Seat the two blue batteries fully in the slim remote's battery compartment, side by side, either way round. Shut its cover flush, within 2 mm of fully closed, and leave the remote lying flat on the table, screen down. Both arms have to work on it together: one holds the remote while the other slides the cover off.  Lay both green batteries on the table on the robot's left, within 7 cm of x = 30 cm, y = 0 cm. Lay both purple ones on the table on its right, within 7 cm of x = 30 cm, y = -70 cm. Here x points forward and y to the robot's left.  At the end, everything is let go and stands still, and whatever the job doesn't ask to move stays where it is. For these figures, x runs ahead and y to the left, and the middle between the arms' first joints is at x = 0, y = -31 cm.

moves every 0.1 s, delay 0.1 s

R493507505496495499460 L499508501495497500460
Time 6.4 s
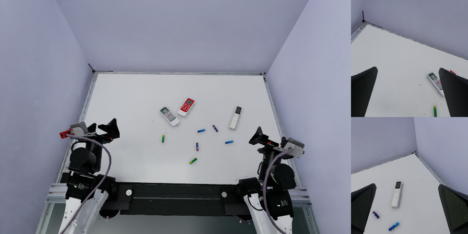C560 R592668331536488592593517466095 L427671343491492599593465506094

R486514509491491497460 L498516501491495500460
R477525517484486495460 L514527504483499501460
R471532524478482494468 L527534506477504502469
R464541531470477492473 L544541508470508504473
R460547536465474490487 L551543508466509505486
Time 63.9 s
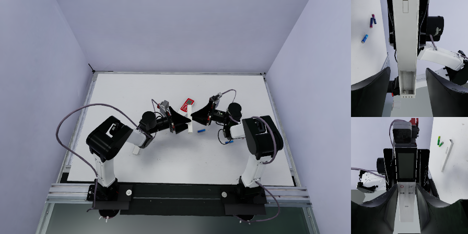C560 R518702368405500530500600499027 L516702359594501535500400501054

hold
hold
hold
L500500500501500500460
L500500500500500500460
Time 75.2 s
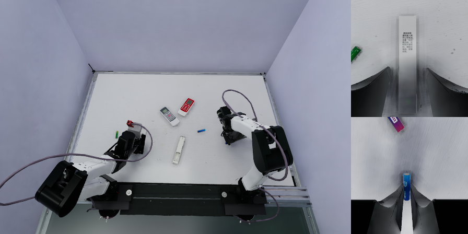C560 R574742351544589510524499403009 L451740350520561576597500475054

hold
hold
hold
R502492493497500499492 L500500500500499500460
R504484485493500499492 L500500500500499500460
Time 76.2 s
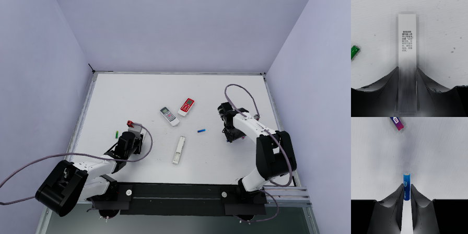C560 R571731351543590512527500404009 L451740349521562576597500474027

R428475474494469505492
R422487469492465505492
R420493469492464505492
R420496471492464505492
R419499472491463504492
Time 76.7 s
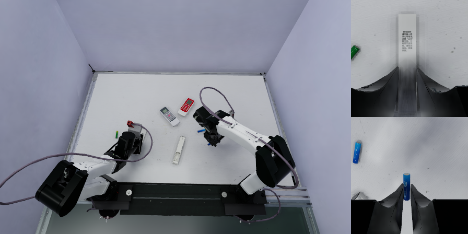C560 R539725341527593526568500427009 L451740349521562576597500474027

R420500474492464504492
R421499476493466504492
R427500480495470505492
R432502483497473506492
R447508487497479505492
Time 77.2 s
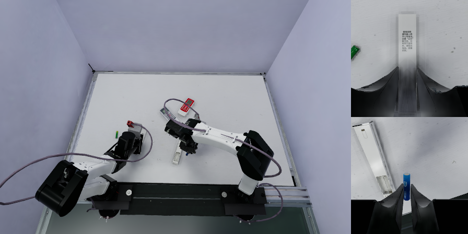C560 R511728332513595527592498462009 L451740349521562576597500474027

R458511490498484504492
R474512494498490502492
R484510497498494501492
R489504499499496501492
R492500499499497501492
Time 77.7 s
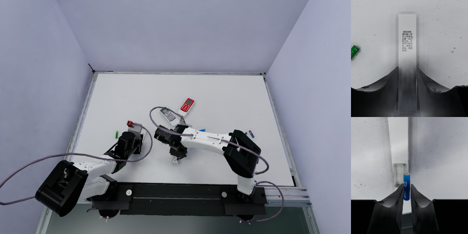C560 R504733329509596527596499473009 L451740349521562576597500474027

R493499498
R494499498
R495499497
R495499497
R495498498
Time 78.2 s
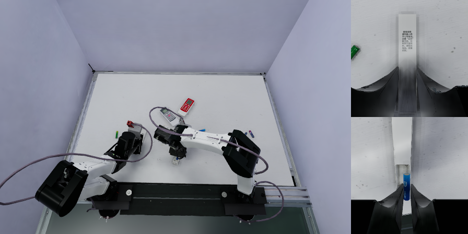C560 R503734330508596527596499474009 L451740349521562576597500474027

R496497499
R497496500
R500497499
R501498499
R502499499
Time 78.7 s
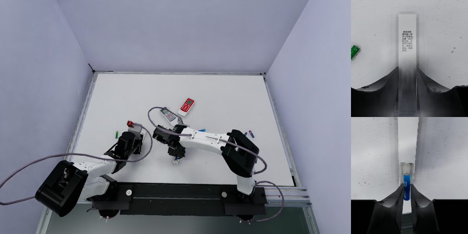C560 R501734329507596526597500475009 L451740349521562576597500474026

R502499499
hold
hold
hold
hold
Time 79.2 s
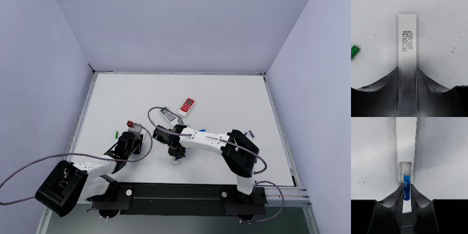C560 R502733329508596526597499475009 L451740349521562576597500474026

R499504501500502500492
R498508502500504500492
R497511502500504500492
R497513502500504500492
R497513503500503501492
R496513503501503502492
R497511503501503502492
R499511502
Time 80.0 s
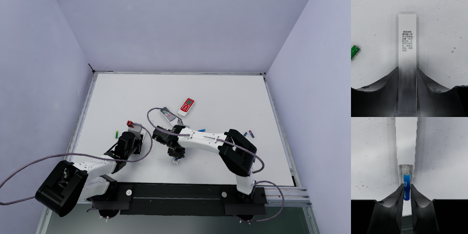C560 R501735329508596525596499474009 L451740349521562576597500474026

R500510502
R501510502
R501509504
R500508505
R500507507
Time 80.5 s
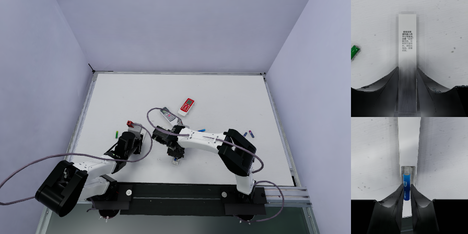C560 R501736330508596525596499473009 L451740349521562576597500474026

R500506509
R499505509
R499504508
R498503507
R498503507
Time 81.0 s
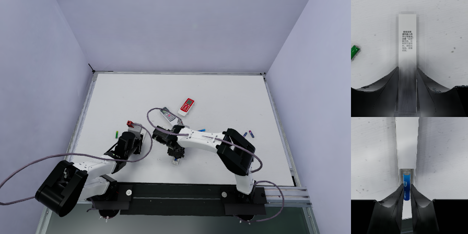C560 R501737330509596525596498473009 L451740349521562576597500474026

R498503507
R498503506
R498502504
R498501502
hold
hold
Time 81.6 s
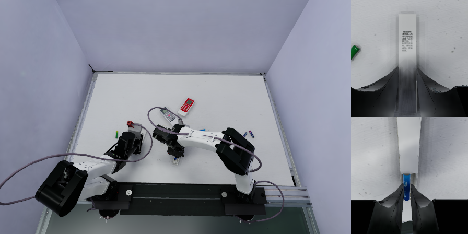C560 R501738332508596525596499471009 L451740349521562576597500474026

hold
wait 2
R500500500500500500514
hold
hold
R501500500500500500491
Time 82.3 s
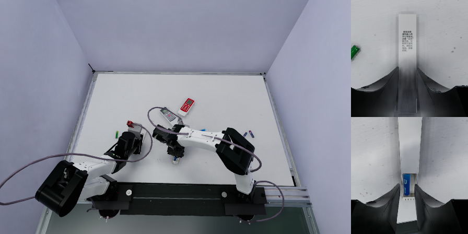C560 R500738332508596525596499472022 L451740349521562576597500474026

R501500500500500500490
R501500500500500500492
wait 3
R502497499
R503494498499500499500
R502492499
R501490499500500499500
R501490499
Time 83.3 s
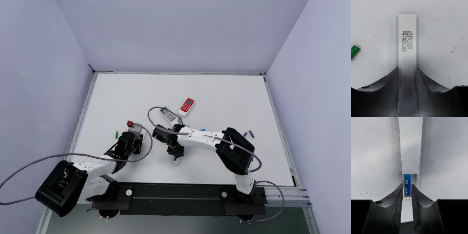C560 R500738332508596525596500471012 L451740349521562576597500474026

R501492499
R503494498
R502494498
R502494498
R502494498
